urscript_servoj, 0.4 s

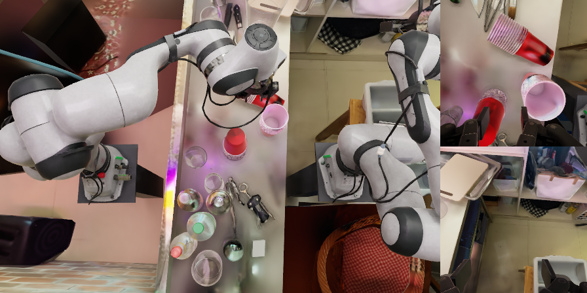R joints -6 -64 -5 -160 -1 124 -11, 350 -534 396, 49 -3 -87, 2 -100 4, 89. L joints 39 -13 -108 -107 -16 112 -65, 158 -99 310, -1 -5 -100, 1 -100 5, 45. Camera -196 2 1264, 20 1 -98, -1 -100 -1
servoj([-0.1044, -1.1116, -0.0823, -2.7854, -0.0238, 2.1696, -0.1880]) # right
rq_move(1) # right
servoj([0.6866, -0.2262, -1.8912, -1.8595, -0.2778, 1.9561, -1.1270]) # left
rq_move(128) # left

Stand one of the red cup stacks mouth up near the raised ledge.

servoj([1.0822, -0.6672, -2.1921, -1.4217, -0.5455, 1.8025, -1.0858]) # left
rq_move(127) # left
